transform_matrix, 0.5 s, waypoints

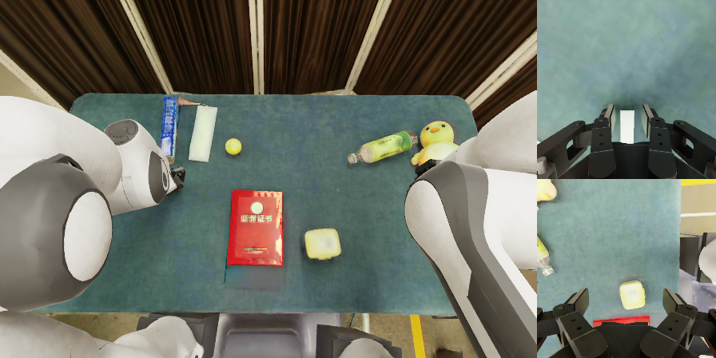R 322 -257 307, -3 1 -100, -100 0 3, 85. L 411 333 28, 0 1 -100, -62 78 1, 32. Camera 144 13 850, 37 3 -93, 10 -99 1
right matrix: -0.003 -1.000 -0.026 0.322 -1.000 0.003 0.006 -0.257 -0.006 0.026 -1.000 0.307; gripper: 0.085
left matrix: -0.781 -0.624 -0.004 0.411 -0.624 0.781 0.009 0.333 -0.002 0.009 -1.000 0.028; gripper: 0.032

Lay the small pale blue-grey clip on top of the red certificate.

left matrix: -0.781 -0.625 -0.001 0.412 -0.625 0.781 0.003 0.332 -0.002 0.003 -1.000 0.026; gripper: 0.016
